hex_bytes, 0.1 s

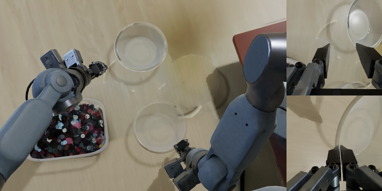R 98 1376 223, -28 89 37, -53 -46 71, 3. L -126 1281 433, 29 85 44, 79 -47 40, 39. Camera 1428, 0 96 27, 100 0 0

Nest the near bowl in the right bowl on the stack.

7FF800805800800800FF880080080080080080098F
